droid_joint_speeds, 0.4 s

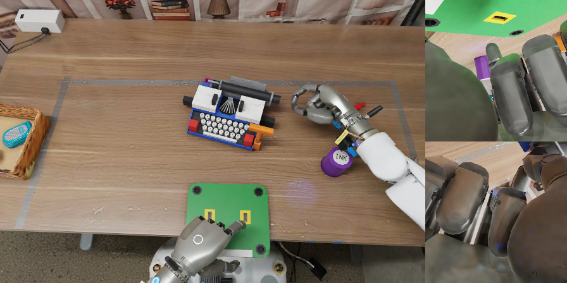R joints -40 -50 -37 -76 11 16 1, 633 -188 91, 21 76 -62, -95 31 5, 0, tips -51 -160 223, -53 -164 224, -30 -138 134, -6 -138 134, 8 -149 123. L joints 99 18 15 -127 80 -18 -1, 275 -30 42, 15 -39 -91, 95 -18 24, 68, tips -75 126 222, -75 209 223, -35 150 122, -17 156 123, 5 158 114. Camera 182 13 778, 44 1 -90, 1 -100 -1

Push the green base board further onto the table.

[0.11, 0.10, -0.08, 0.27, -0.16, 0.20, -0.03, 1.00, 0.000, 0.000, 0.000, 0.000, 0.000, 0.000, 0.000, 0.000, 0.000, 0.000, 0.000, 0.000, 0.000, 0.000, 0.000, 0.00, 0.00, 0.00, 0.00, 0.00, 0.00, 0.00, 0.25, 0.000, 0.000, 0.000, 0.000, 0.000, 0.000, 0.000, 0.000, 0.000, 0.000, 0.000, 0.000, 0.000, 0.000, 0.000]
